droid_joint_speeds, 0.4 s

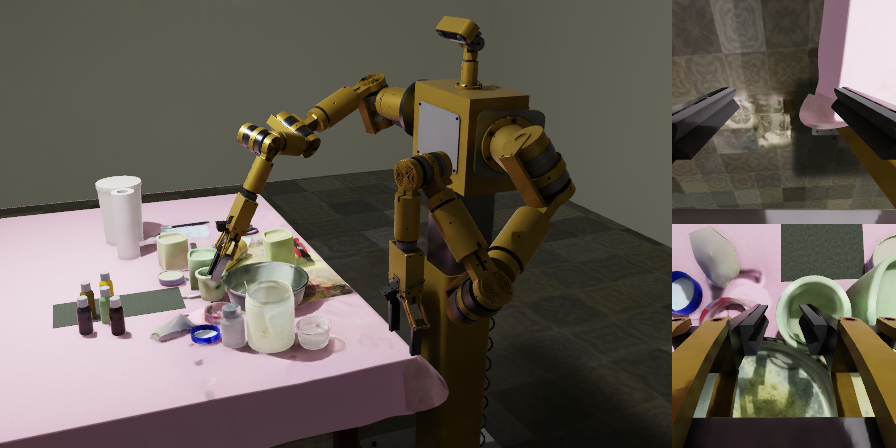R joints -23 94 57 -43 14 82 41, 645 -70 83, 47 7 -88, 0 -100 -7, 33. L joints 34 50 -63 -114 -78 135 -70, 344 481 107, -2 -2 -100, 0 -100 2, 91. Camera 927 1681 861, -32 -88 -34, -94 34 0

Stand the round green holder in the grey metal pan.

[-0.01, 0.03, 0.03, 0.15, -0.03, -0.13, -0.03, 1.00, 0.00, 0.00, 0.00, 0.00, 0.00, 0.00, 0.00, 0.00]
